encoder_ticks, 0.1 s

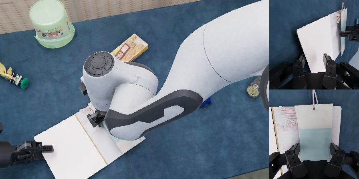R joints -22 36 48 -128 -49 144 -5, 454 14 25, 0 0 -100, 39 -92 -1, 66. L joints 13 18 5 -146 -65 123 27, 380 232 35, 6 -76 -65, 5 -65 76, 42. Camera 119 3 859, 45 -10 -89, -21 -98 0
1801,2462,2596,588,1495,3689,1990,66,2199,2255,2110,388,1305,3453,2356,42

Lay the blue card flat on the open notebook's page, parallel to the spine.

1807,2469,2587,590,1488,3695,1994,26,2199,2255,2110,388,1305,3453,2356,42
